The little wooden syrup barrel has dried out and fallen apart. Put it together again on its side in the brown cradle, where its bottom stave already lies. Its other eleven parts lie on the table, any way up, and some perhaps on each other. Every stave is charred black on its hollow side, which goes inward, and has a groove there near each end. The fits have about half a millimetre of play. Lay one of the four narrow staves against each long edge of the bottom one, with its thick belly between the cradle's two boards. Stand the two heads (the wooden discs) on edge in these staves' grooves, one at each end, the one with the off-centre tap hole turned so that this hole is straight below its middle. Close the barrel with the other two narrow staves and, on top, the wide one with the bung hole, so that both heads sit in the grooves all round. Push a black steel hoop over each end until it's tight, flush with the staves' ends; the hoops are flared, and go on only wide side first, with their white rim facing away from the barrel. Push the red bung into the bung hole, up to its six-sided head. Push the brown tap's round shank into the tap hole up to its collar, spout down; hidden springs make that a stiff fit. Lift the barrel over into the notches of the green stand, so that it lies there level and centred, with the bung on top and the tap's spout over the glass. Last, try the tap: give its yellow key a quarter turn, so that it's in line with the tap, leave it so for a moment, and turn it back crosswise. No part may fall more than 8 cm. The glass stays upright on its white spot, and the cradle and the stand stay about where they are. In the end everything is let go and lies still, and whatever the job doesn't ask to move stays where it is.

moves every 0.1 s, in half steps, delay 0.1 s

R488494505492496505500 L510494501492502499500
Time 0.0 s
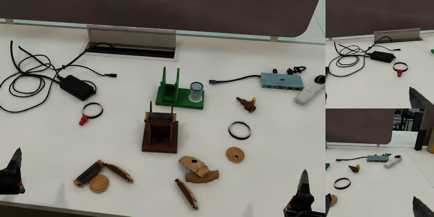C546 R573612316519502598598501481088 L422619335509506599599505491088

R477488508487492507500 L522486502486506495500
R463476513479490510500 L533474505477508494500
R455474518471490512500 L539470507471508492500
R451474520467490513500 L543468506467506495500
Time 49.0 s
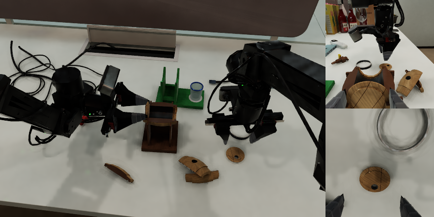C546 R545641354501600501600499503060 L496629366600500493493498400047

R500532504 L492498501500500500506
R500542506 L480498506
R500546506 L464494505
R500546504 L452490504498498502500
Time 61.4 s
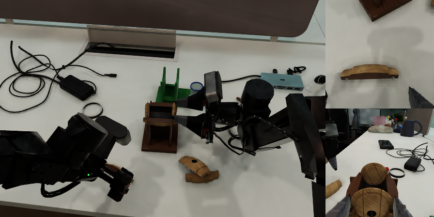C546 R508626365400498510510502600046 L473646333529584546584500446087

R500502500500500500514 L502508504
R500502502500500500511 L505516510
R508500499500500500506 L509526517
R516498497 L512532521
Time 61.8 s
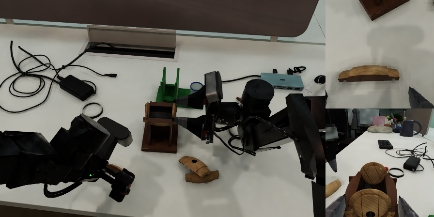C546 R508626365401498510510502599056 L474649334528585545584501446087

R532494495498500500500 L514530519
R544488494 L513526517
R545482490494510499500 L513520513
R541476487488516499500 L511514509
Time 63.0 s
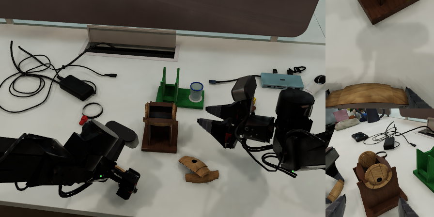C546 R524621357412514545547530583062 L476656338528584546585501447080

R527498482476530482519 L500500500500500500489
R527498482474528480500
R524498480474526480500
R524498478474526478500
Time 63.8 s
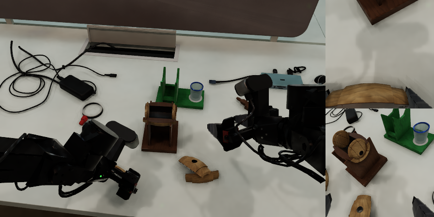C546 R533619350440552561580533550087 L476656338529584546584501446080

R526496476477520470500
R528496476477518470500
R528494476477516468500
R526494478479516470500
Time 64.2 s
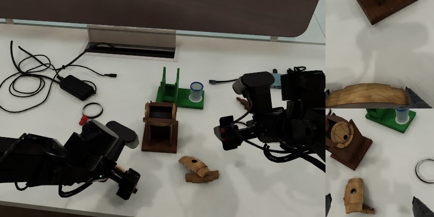C546 R537619347460571559591522535087 L476656338529584546584501446080

R517496483486510479500
R515496485489508483500
R513494487491506483500
R513494489491506483500
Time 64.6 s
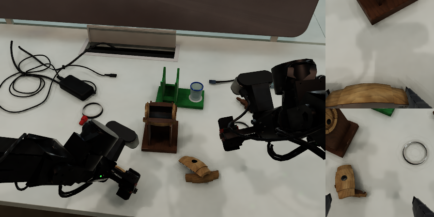C546 R540618344473580554595513528087 L476656338529584546584501446080

R513496489491506485500
R513494489491506485500
R511494489491506485500
R509496491493504489500
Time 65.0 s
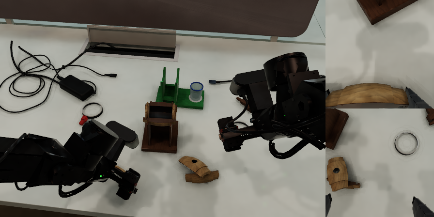C546 R542618342485586549597503524087 L476656338529584546584501446080

R506498496496502494500
R502496500
R500494500
R500494500
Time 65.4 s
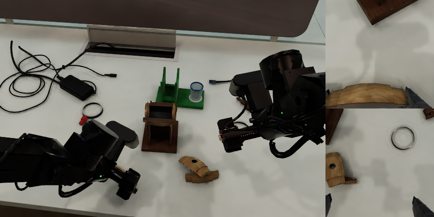C546 R543618341489588547597500523087 L476656338529584546584501446080

R500496500
R500496500
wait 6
L502488498
L502476498
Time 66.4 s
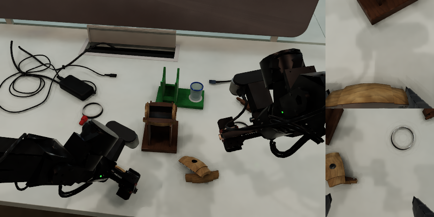C546 R543617341489588547597500523087 L476656338528584546585501447080

L504448502500498498490
L509428507500496496490
L513412517498486498490
L516406523496478498490
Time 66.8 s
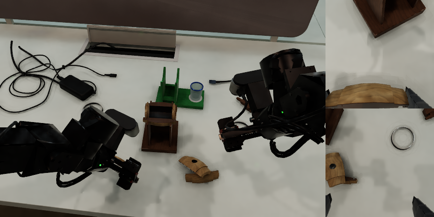C546 R543617341489588547597500523087 L477646340527584548586501449080

L521404532496472498490
L523410540496468498490
L530426550498466498490
L537438557498466498490
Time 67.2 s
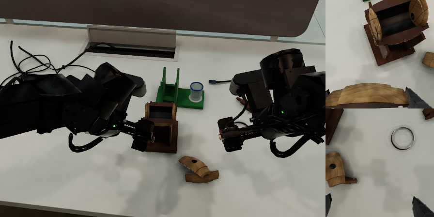C546 R543617341489588547597500523087 L484627349520583552594499466080

L539450561498468498490
L537454559500470498490
L535468553500474500490
L532482549500478500490
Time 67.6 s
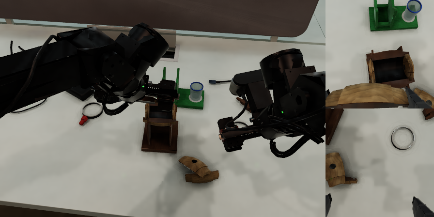C546 R543617341489588547597500523087 L492617361511583555599498483080

L516496525500488500490
L513514517500494500490
L516520521
L520524524500496498490
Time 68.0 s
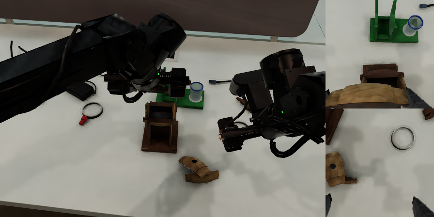C546 R543617341489588547597500523087 L497617369505582556600498493080

L516516521
L513510513
L511510509
L511508507
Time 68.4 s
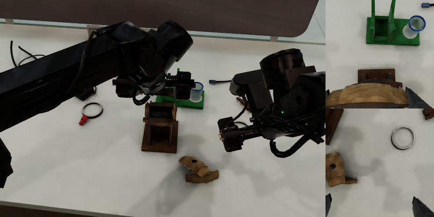C546 R543617341489588547597500523087 L500622372505583556600498494080

L510508505
L510508503
L510508501
L510510499
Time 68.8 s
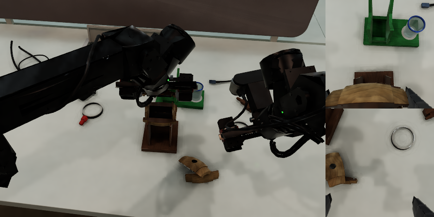C546 R543617341489588547597500523087 L501624373505583556600498494080

L506506498
hold
hold
L502494502
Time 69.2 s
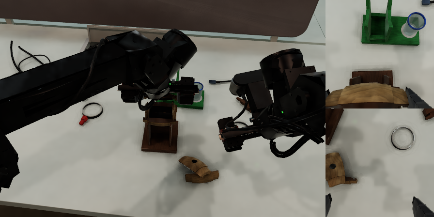C546 R543617341489588547597500523087 L502626372505583556600498494080

L502494500
L502494500
L502496500
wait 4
L500500500498500500490
L498504500494500500490
L498506498494500502490
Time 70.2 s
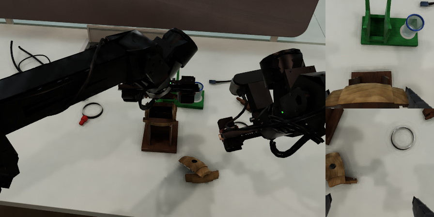C546 R543617341489588547597500523087 L502625373505582556600497494080

L498514496494500502490
L500518496494500502490
L502518498
L500522498494502502490
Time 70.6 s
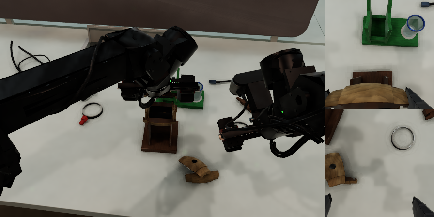C546 R543617341489588547597500523087 L502625373504583556600498495080

L500524498494502502490
L502526498494502502490
L504528498494502502490
L504526496494502502490
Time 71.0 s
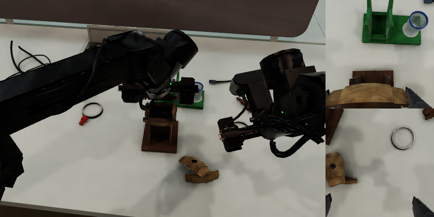C546 R543617341489588547597500523087 L502627372503584555600499495080

L503524494
L503520494
L503516494
L503512494
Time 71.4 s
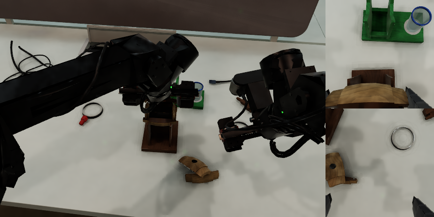C546 R543617341489588547597500523087 L502629372503584554600500495080

L504510496
L502508496
L502508496
L502506498
L502504498
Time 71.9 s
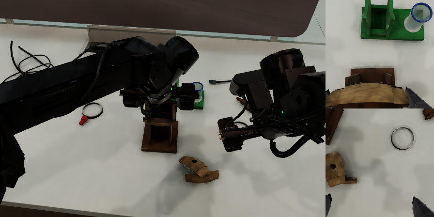C546 R543617341489588547597500523087 L502630371503585553600500494080

hold
hold
hold
L500502500498500500514
L500502500498500500508
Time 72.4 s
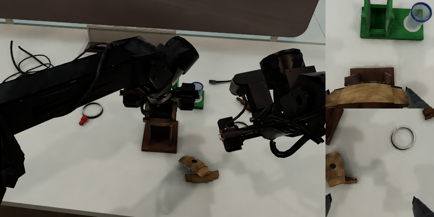C546 R543617341489588547597500523087 L502630371503585553600500494080

L500502500500500500506
hold
hold
hold
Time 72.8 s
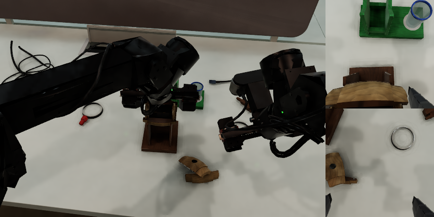C546 R543617341489588547597500523087 L502631371503585552600500494086

L498492500
L498484498
L497466492
L497452490
L491442487
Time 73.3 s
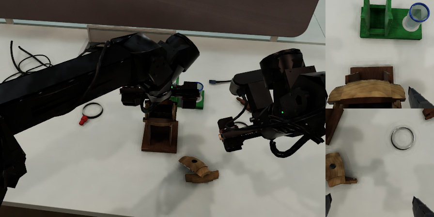C546 R543617341489588547597500523087 L502628371504585552600500494086

L483438485500500502500
R484516501498492504470 L462454479496504502500
R470530500495486508470 L446474476496510504500
R452548498491478513482 L434492473494514502500
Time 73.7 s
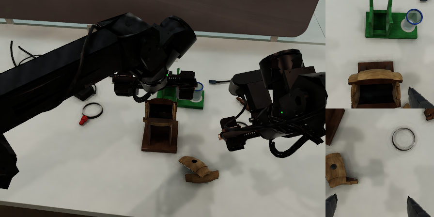C546 R542618341487588546597501525068 L498619367504586551600500492086

R444556497489472513500 L434500475496516502500
R452546498491476513500 L452498480498514500500
R456542498493478513500 L454498480500514498500
R453544496493478513500 L446502474498516498500
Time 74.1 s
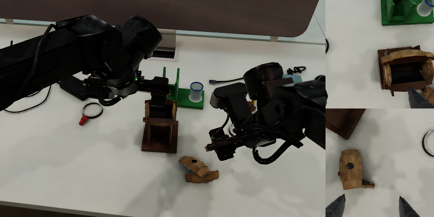C546 R533627340474589538592510538057 L485619362506588548599502485086

R451546494491476515500 L440500477498516500500
R457540496493480513500 L440502477500518500500
R464532497495484510500 L440504473500520500500
R467528495495484510500 L442502475500518498500
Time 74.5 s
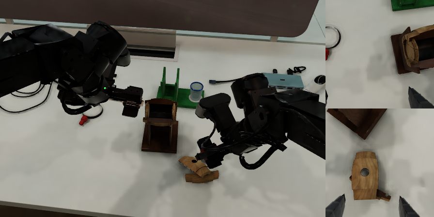C546 R526634340464588530586519548057 L472620357510588546597502476086

R482518496497490506500 L446502476502518498500
R492510497498494504500 L452504478502516498500
R496506496 L460502481502514498500
R496506496 L471502486502512500500
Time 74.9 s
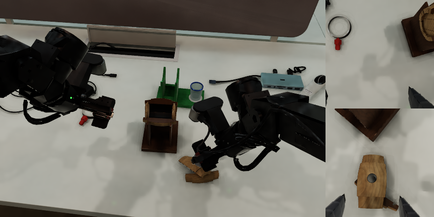C546 R523636340460587527583522552057 L460621352514588545595501468086

R498506496 L481502490500510500500
R498504496 L485502491500508498500
R498504496 L485502491500508498500
R498502498 L487500493502508498500
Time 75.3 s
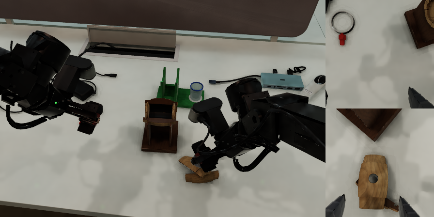C546 R523637339459587527582523553057 L456621350516588544593501464086

L490500495502506498500
L490500495
L489500493500506500500
L489502493500506500500
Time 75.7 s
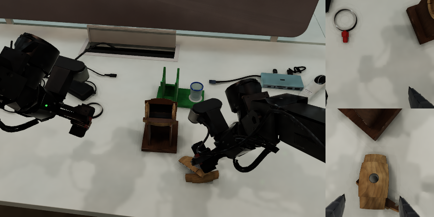C546 R523637339459587526582523553057 L453621349517588544592501462086

L496502494
hold
hold
hold
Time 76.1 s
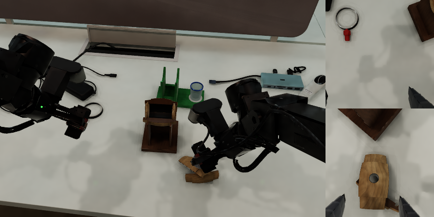C546 R523637339458587526582523553057 L451621348518588544592501461086

hold
hold
R496508502
R492518505
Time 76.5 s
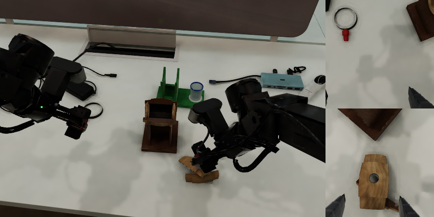C546 R523637339458587526582523553057 L452621348518588544592501460086

R487526507
R487528507498502500500
R491526507
R492520505
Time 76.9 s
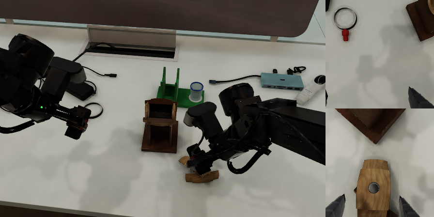C546 R520642340458587526581524553057 L452621348518588544592501460086

R494518504
R494516504
R496518504
R498512502
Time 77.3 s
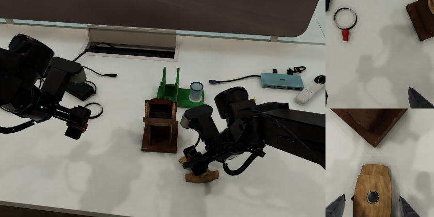C546 R519645341458587525581524553057 L452621348518588544592501460086

R498512502
R498514502
R498512500
R502506500
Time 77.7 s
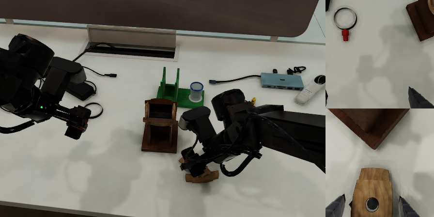C546 R518646342458587525581524553057 L452621348518588544592501460086

hold
R504504500
R502504500500502498479
R502504500500502498479
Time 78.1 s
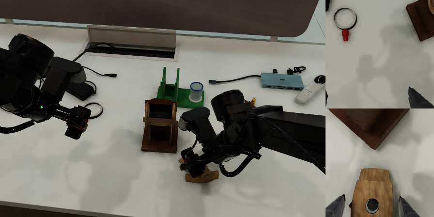C546 R518647342458587526581524553057 L452621348518588544592501460086

R502502500500502498489
R502502498500502500493
R502502498500500500493
R502502498500500498493
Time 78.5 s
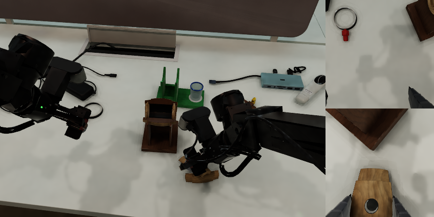C546 R518647342458587527582524552043 L452621348518588544592501460086

R502502498
R502502496
R502502496
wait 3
R502490498 L480500498500496500500
R502480498 L461500495500494500500
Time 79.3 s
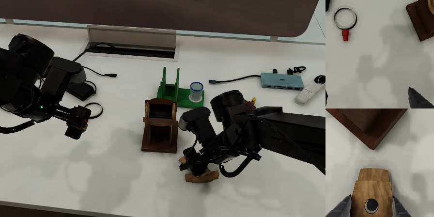C546 R518647342459587527582523552043 L451621348519588544592501460086

R494466500502498500490 L441500491500490500500
R480452506506498501490 L431502488500488500500
R479456508508498503490 L451502490498492500500
R456470508514494503490 L453502490498492500500
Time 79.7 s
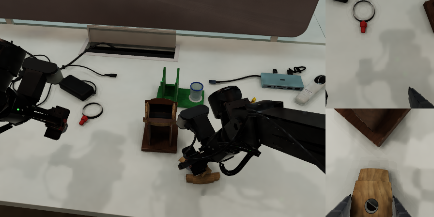C546 R517643340461588525582521553043 L440621347515587546594501467086

R434482507518492500490 L443504487498490500500
R437482509518492502490 L449504488498490500500
R439486511518494504490 L467504491498494500500
R433494514520496504490 L473504490
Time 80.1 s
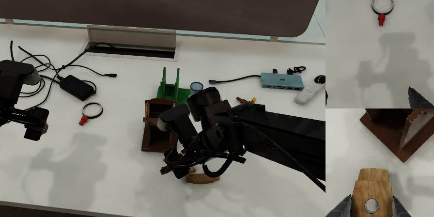C546 R508641339461587530580516559043 L431621345512587547596501474086

R418496509523492506490 L469502491498496500500
R418494509523492506490 L483502493
R419492513525494508490 L496504494
R419492513523494510490 L502504496
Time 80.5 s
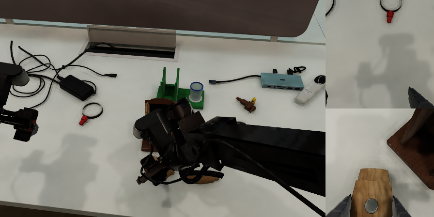C546 R496643338460584536577510564043 L426621345511587548597501476086

R417490511523494512490 L502502498
R415490511523496512490
R415486513523496512490
R445482515517498511490
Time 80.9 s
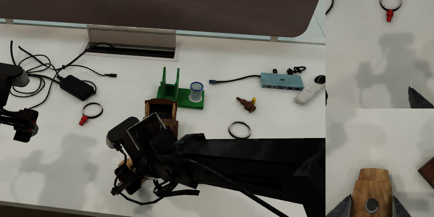C546 R481646337456578544573503568043 L426621344511588547597501476086

R455486516513498513490
R455490516513498513490
R451492510513498511490
R453486510513498511490
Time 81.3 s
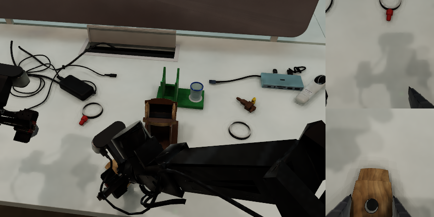C546 R474648337453575547571501570043 L426622344511588547597500476086

R469482513511500511490
R479488514509500509490
R481494514507500509490
R483500509505500508490
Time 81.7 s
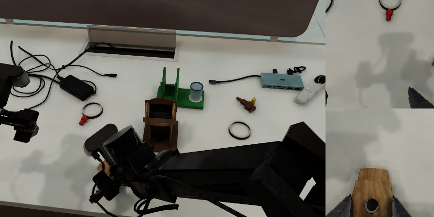C546 R470649337451572550571499570043 L427621344511588547597500476086

R483498507505498508490
R485492509505498508490
R487496509505500508490
R489500507505500508490
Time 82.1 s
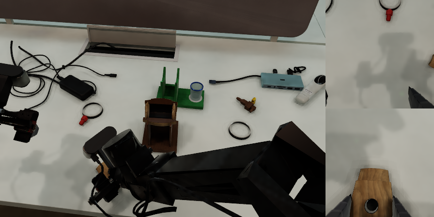C546 R469651338451571550571500571043 L427621344511588547597500476086

R490500505502500506490
R492498505
R494498502
R494498502
